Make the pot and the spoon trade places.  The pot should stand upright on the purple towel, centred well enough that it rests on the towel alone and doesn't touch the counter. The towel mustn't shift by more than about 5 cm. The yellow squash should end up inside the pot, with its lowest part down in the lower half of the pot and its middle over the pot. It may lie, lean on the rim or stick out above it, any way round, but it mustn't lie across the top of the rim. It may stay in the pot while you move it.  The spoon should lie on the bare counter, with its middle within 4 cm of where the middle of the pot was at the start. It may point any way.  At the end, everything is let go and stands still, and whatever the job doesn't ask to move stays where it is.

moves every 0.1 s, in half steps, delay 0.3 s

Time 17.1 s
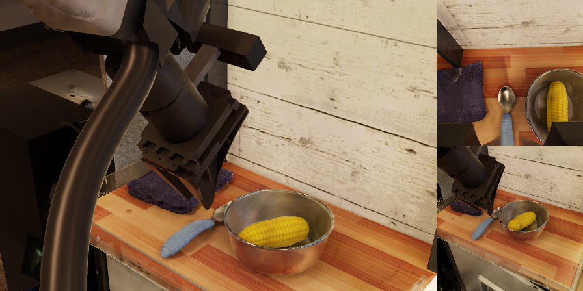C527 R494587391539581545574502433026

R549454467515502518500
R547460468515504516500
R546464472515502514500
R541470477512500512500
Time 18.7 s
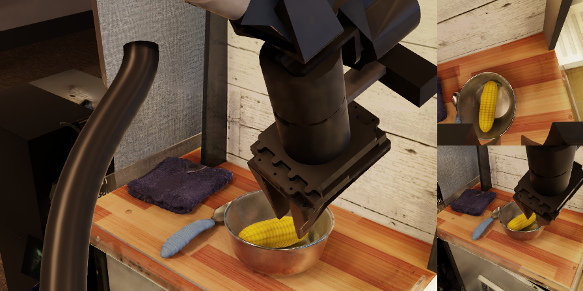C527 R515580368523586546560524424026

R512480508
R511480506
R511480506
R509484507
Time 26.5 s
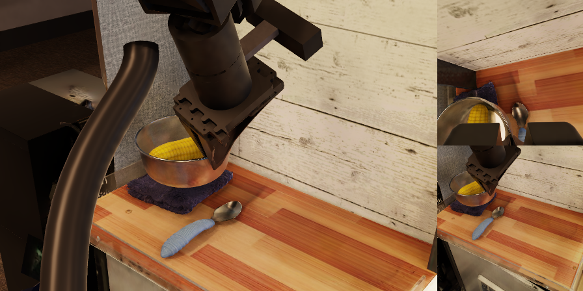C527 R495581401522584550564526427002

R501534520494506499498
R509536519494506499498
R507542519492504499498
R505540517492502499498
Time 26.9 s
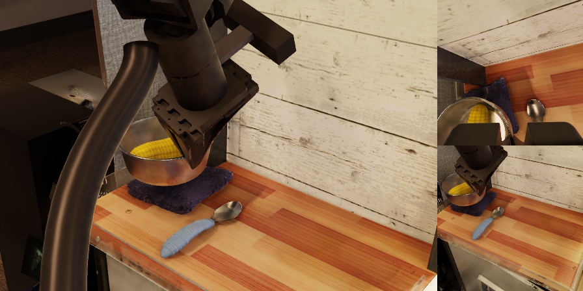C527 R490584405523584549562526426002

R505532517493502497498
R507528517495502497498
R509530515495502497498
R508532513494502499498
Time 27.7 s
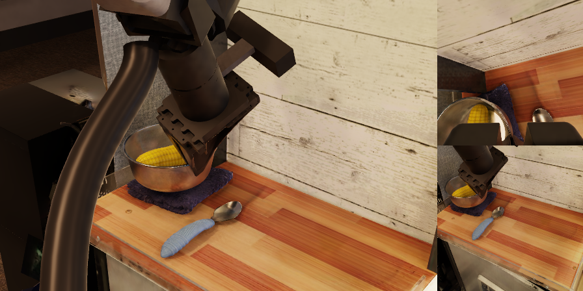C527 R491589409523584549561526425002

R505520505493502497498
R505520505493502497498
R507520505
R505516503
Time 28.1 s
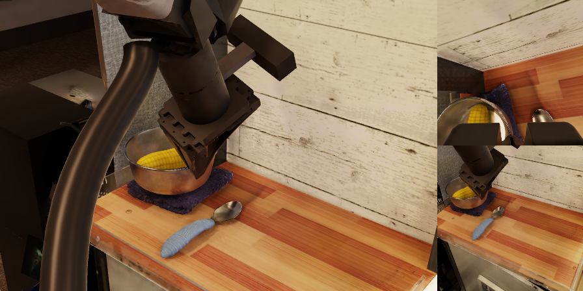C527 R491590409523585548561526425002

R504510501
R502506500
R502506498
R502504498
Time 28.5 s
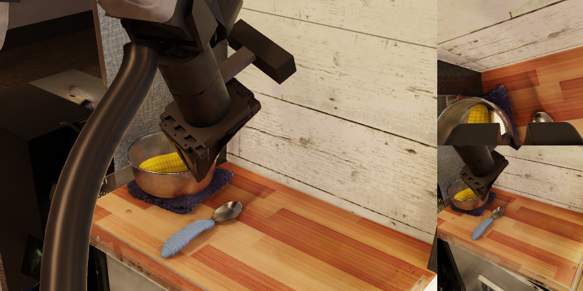C527 R492592410524585546561524424002

R500504498
R500504498
R500504498
R500504498
R500504498
R500504498
R500504498
R500504498
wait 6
R500502498500500500532
R500502498500500500532
R500500498500498502526
R498494498
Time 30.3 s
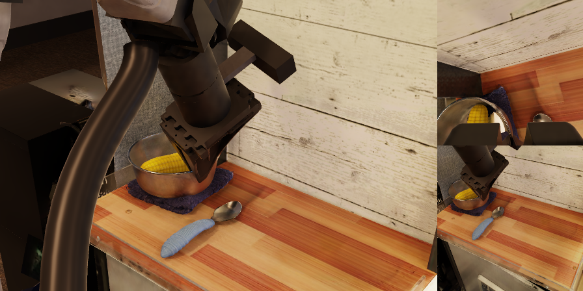C527 R492592410525585546560523424002

R498492500
R498494500
R498494498
R498494498
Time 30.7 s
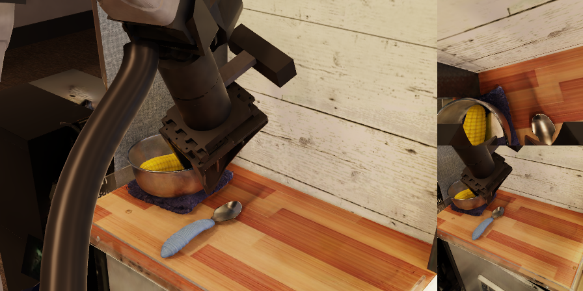C527 R492593410525586545560523423035

R498494498
R504462510510500496500
R509430519515500493500
R513412516517500491500
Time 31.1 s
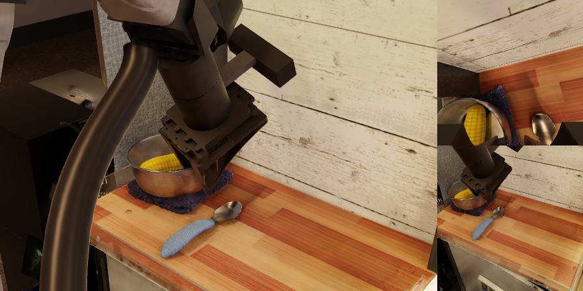C527 R492593410524586545560523424034

R515402514517500491500
R509406492510498490500
R503416469505496491500
R495446446494490487509
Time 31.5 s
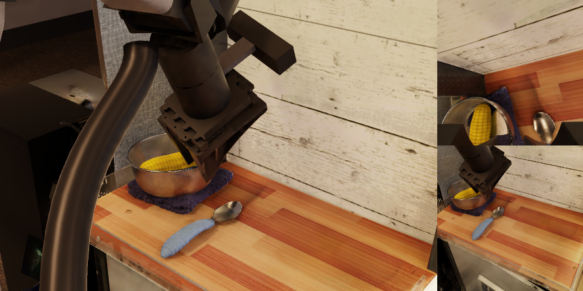C527 R492587411525584548561525425034

R491472437486484480509
R492494442485486482505
R488518431477486484500
R485524434477486484500
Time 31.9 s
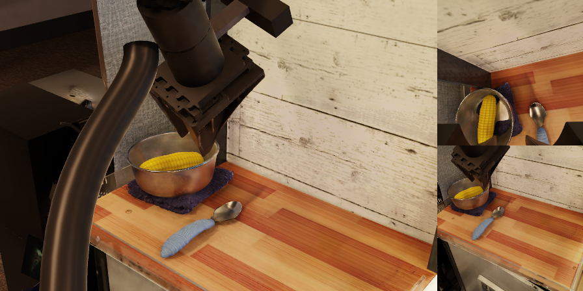C527 R491578406526583549563524426038

R481522436477486484500
R488512451483488485500
R493510459488492488500
R494510463488494490500
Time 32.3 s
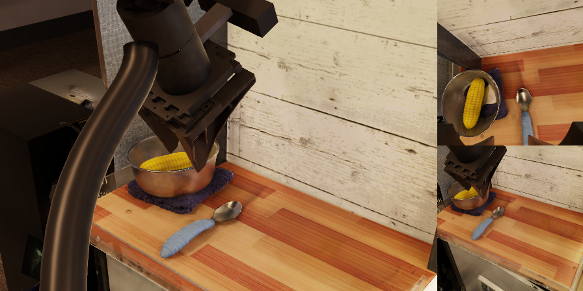C527 R488579396528586543570513430044

R494510463488496492500
R493508469491496493500
R493508471493496493500
R493508471493496495500
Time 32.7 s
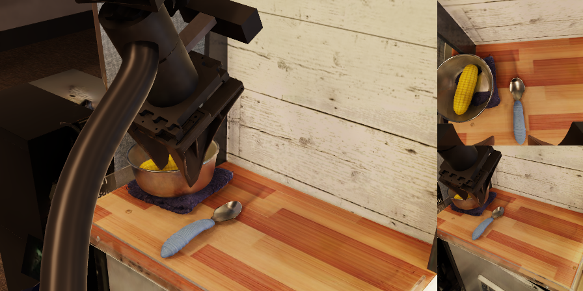C527 R486580391530587540573506432044

R493508471491496495500
R494506475493498495500
R496506478493498495500
R497504482495498495500
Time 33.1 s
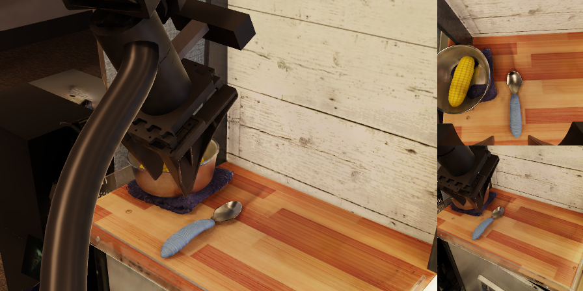C527 R485581388530587538574504433044

R500502486495498495500
R500502486495498497500
R498502488
R498502488
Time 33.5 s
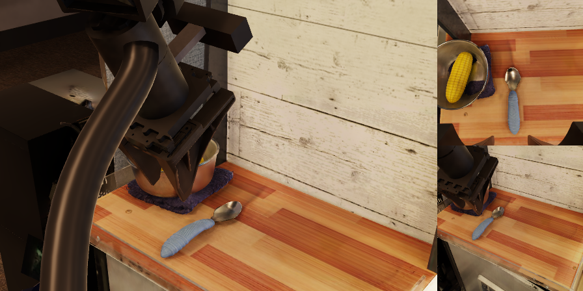C527 R485582387530588537575503434044

R498502490
R501502494
hold
hold
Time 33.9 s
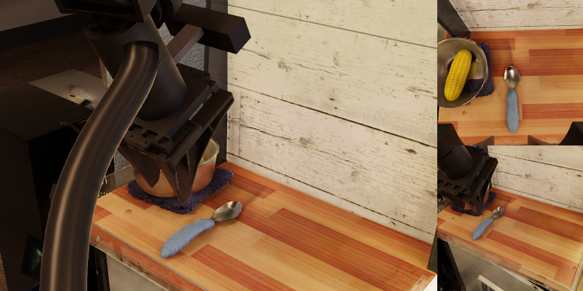C527 R485582386531588537575501434044

hold
hold
R508522509
R516544520500498500500
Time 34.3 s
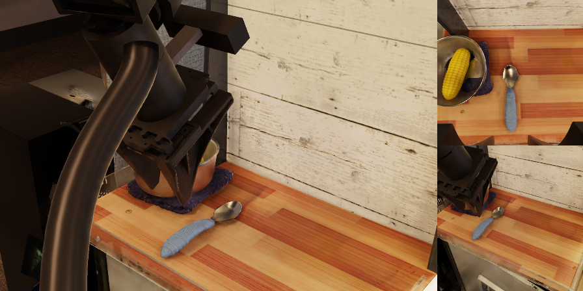C527 R485582385531588536575500434044

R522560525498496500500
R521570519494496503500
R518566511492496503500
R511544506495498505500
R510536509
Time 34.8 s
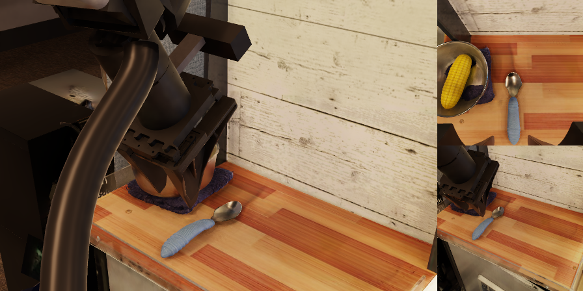C527 R486585389533586539576501436044

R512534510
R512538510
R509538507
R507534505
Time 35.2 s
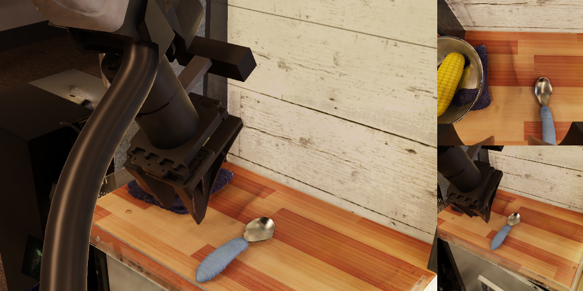C527 R488592390532587538578499437044

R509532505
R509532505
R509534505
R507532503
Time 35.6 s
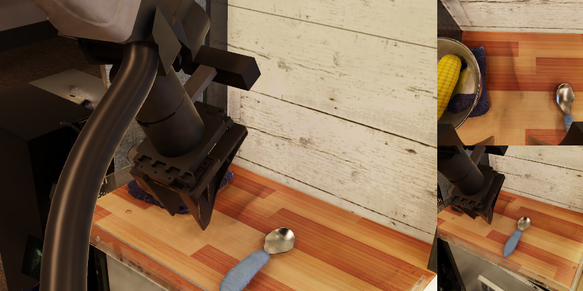C527 R490595392532587538578499437044

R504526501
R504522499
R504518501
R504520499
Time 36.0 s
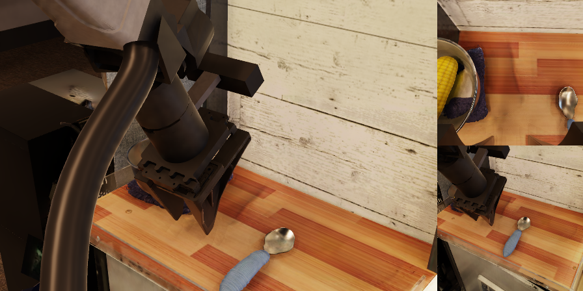C527 R490597393532587538578498437044

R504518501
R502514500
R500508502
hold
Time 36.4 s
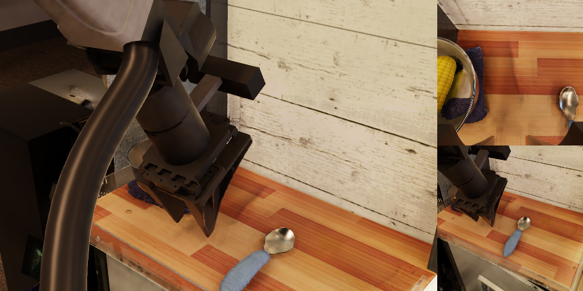C527 R491598392532587537577499437044

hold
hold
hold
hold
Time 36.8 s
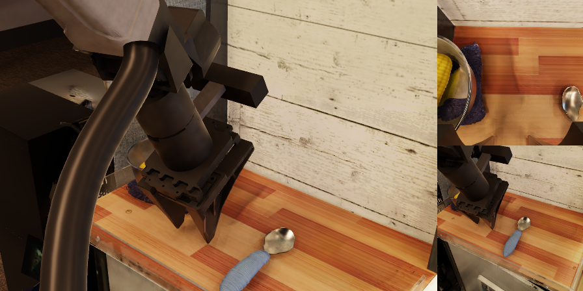C527 R491599392530588537577500437044

R501472482500498498500
R501446461502496498500
R518436442504494497500
R537432443510492496500
R539450443506492497500
R539482445500490500500
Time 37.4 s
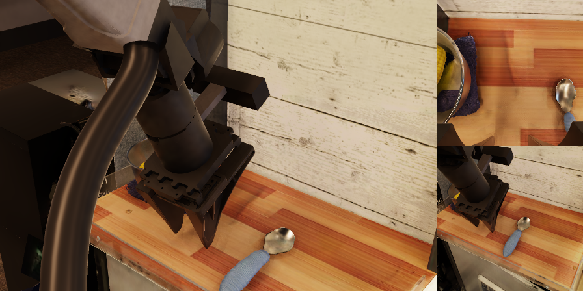C527 R490599389529590534578499437044

R539500453500488500500
R538506459500488500500
R521502478502488498500
R512510498502490498500
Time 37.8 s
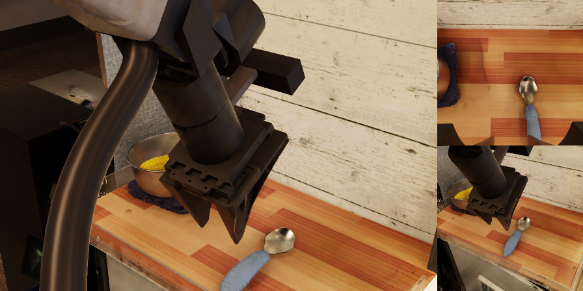C527 R499591379530588537577500437044

R505518505502492500500
R507526503
R504530497
R502524498
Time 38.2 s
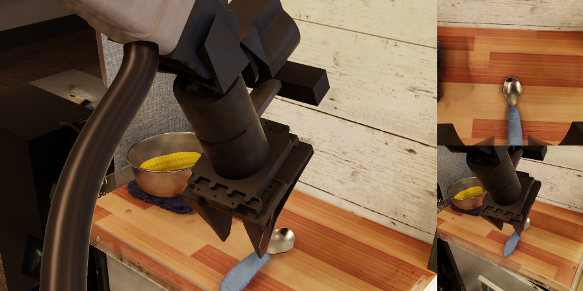C527 R505592376530587539579500439044

R500520500
R500518502
R500520502
R498520500
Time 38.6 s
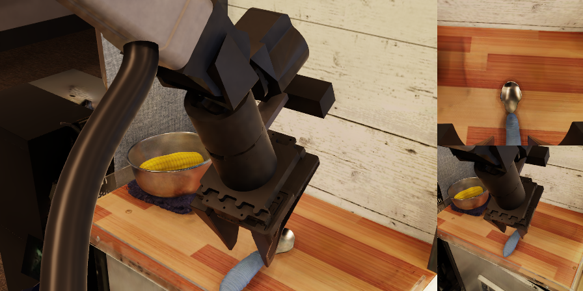C527 R506596377529587539580501440044

R496516499
R495510497
R495506497
R495504497
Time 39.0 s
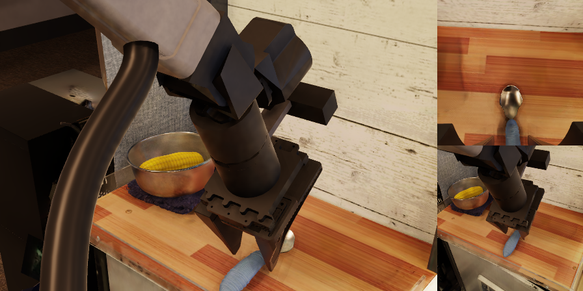C527 R507598378529587540580501440044

R495504497
R495504497
R495504497
R496504499
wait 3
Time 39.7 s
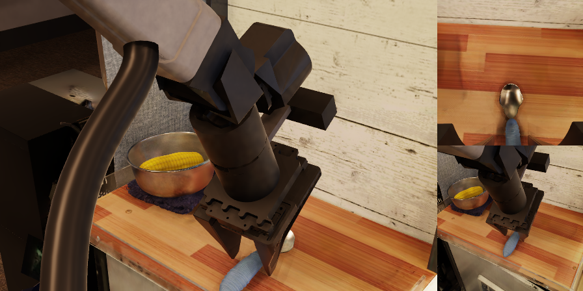C527 R507599378528588539580501440044

R500500500500500500460
R500500500500500500460
R500500500500500500472
R500500500500500498484
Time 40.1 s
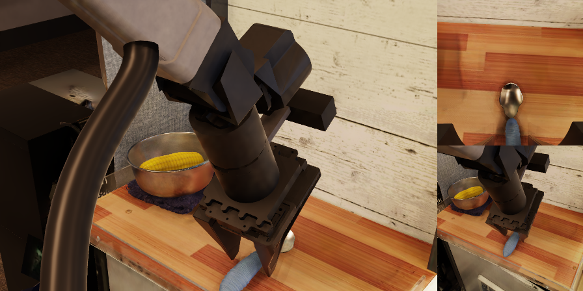C527 R507599378528588539580501440036

R500500500500500498484
R500500500500500500484
R510470509505500495490
R519442519510500490490
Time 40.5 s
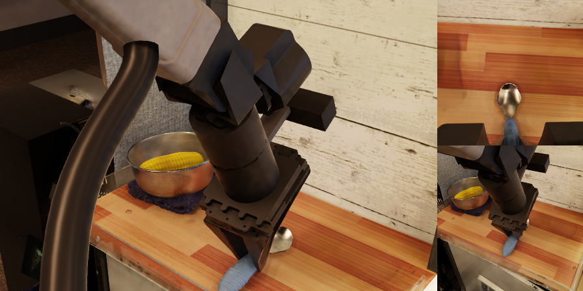C527 R507599378528588539580501440016

R518426519510500490490
R518412521510500490490
R518418521509500490490
R515434518507500493490
R515452514505500495490
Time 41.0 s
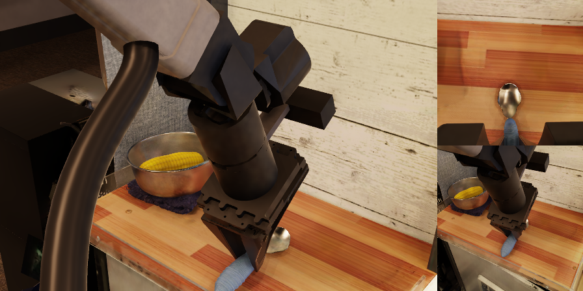C527 R506597377527589538580501440016

R515460514507500493490
R517460517509500490490
R517460517509500492490
R517460517509500492490
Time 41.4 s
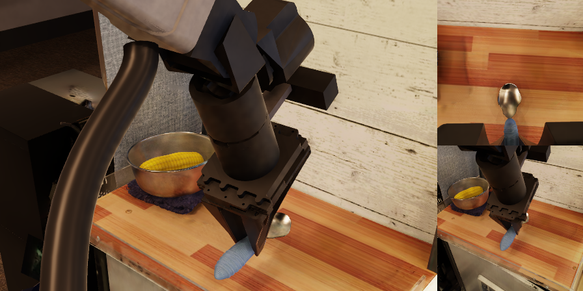C527 R506593377526589537580501440016

R518460519509500490490
R513466516509500492490
R508476509505500495490
R505488503
R502496502
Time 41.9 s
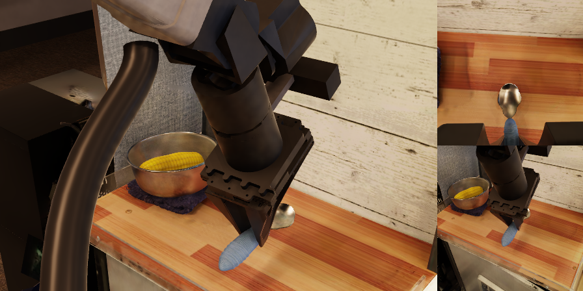C527 R507591378527588538580501441016

hold
hold
R513512514
R525522526498500500490
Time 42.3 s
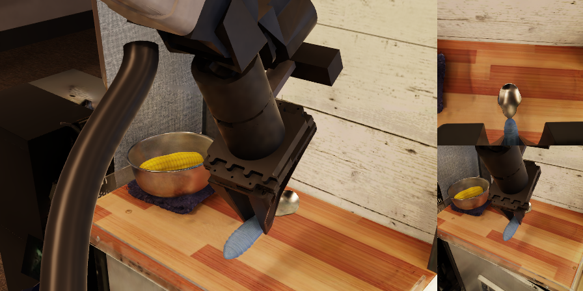C527 R508588379529587540580500441016

R527528528
R518544519495500505490
R508550509493500505490
R507548507495500505490
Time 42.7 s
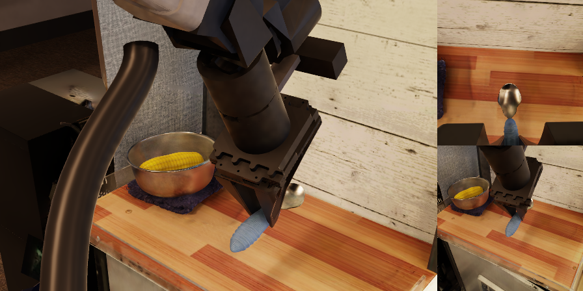C527 R510588382530586542580500441016

R505544505495500505490
R503538504495500505490
R500538502
R500538500
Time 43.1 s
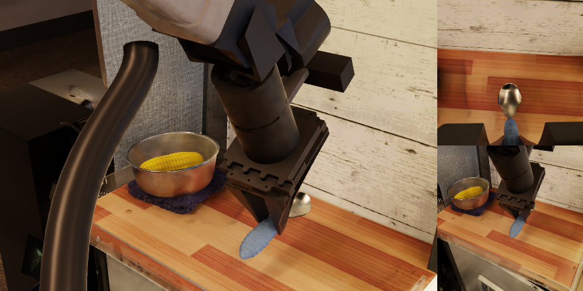C527 R512592384530586541581500441016

R500540498
R497542494
R492542491493500505490
R490542488493500505490
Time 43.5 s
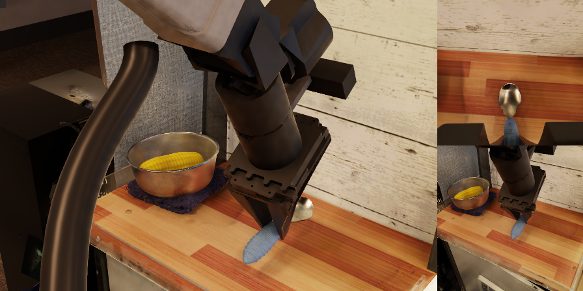C527 R513594385530586541581500441016

R490538488493500505490
R487540484491500508490
R485540482491500508490
R485540484491500508490
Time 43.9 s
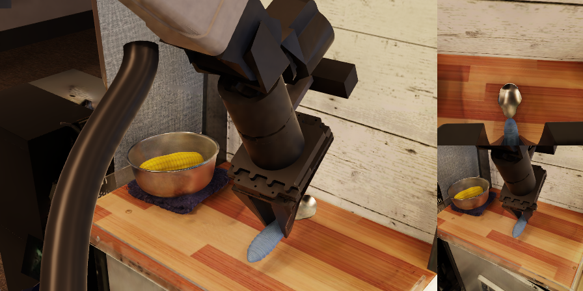C527 R514594386531585542581500441016

R485536484493500507490
R490526488495500505490
R495512495
hold
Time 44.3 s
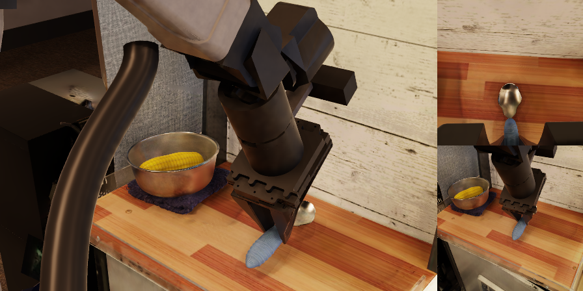C527 R514596386530586541581500441016

hold
hold
hold
R500500500500500500523
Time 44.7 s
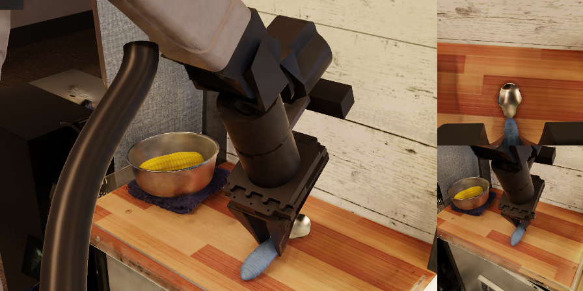C527 R513599384528588539581500441016

R500500500500500500523
R500500500500500500521
hold
hold
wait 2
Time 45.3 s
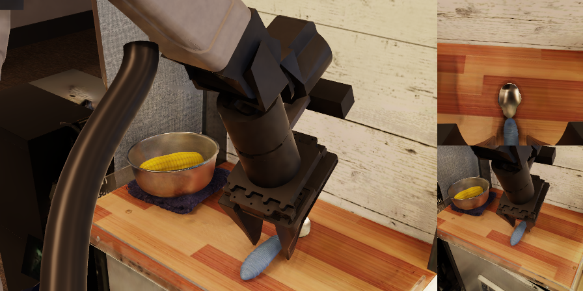C527 R513599384528588539581500441039

hold
R508470509505500495500
R518440519510500490500
R518422521512500490500
R521400525514500487500
R520376523516500487500
R515364516516500487500
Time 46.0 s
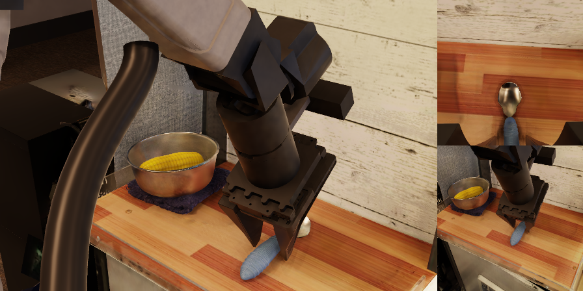C527 R512599384528588538581501441038

R497376496510500490536
R482390481507500493536
R485418482505500495522
R495436493507500495500
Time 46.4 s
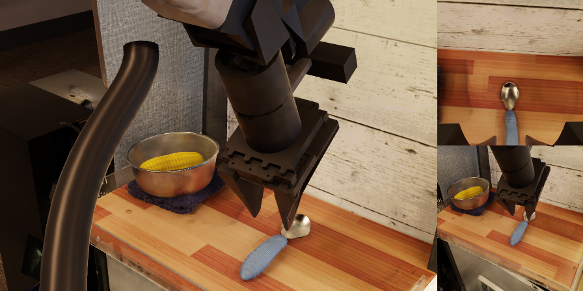C527 R512587383528588539581500441045

R502446502509500492500
R500450500507500495500
R500448500507500493500
R500448500507500495500
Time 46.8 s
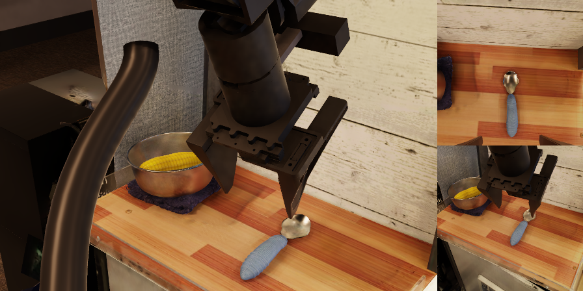C527 R508581379526589537581501441074

R505450505509500492500
R508450509510500490500
R510452510510500490500
R510454510510500490500
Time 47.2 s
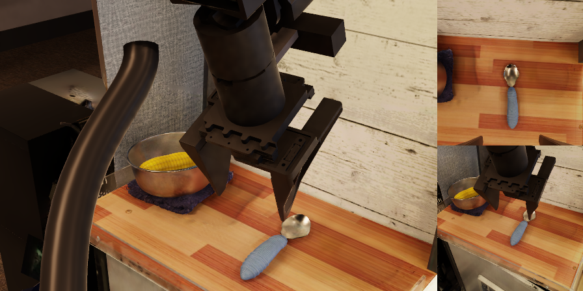C527 R506580377525590535581501441074

R510456510511500492500
R510456510511500492500
R508462511509500492500
R505476507505500495500
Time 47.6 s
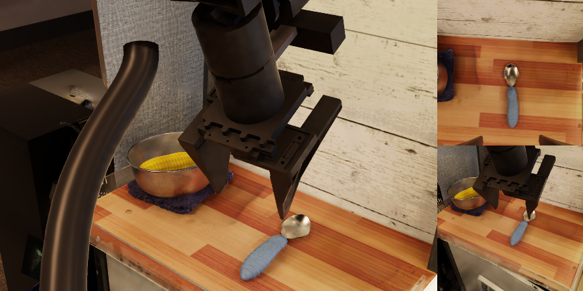C527 R506579377525590535581501441074

R502492502
hold
hold
hold
